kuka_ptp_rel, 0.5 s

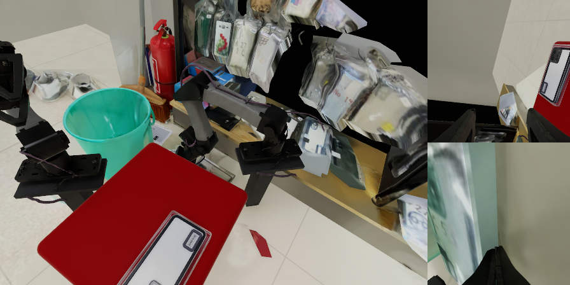R joints 48 176 60 61 -17 71, 205 -3 20, 15 60 -78, -23 -75 -62, 0. L joints -143 8 46 -47 1 74, -125 219 640, -80 -58 -15, -5 32 -95, 40. Camera -415 2 861, 65 -18 -74, -18 -98 9

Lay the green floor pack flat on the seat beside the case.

R: PTP_REL {A1 -0.31, A2 -0.04, A3 -1.96, A4 4.37, A5 -1.34, A6 0.31}
L: GRIP(40.2)
